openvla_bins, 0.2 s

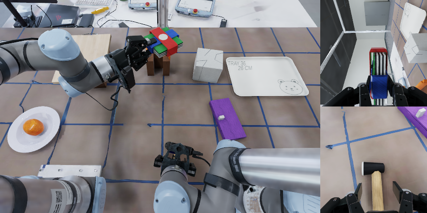R 60 203 649, 14 1 99, 97 21 -13, 62. L -25 -215 588, 82 -51 28, 0 48 88, 30. Camera 725, -1 -49 -87

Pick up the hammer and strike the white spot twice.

128 129 130 128 128 128 175 128 128 128 128 128 128 0
